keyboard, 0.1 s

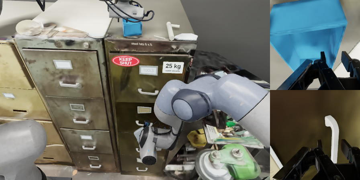R 69 953 708, 0 41 91, -18 90 -40, 42. L -59 319 861, -10 81 58, -99 -6 -8, 36. Camera 1828, 0 67 74, 100 0 0

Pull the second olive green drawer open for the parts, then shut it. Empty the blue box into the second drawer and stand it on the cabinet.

R> d1 r6 s11 L> r12 s2 x1
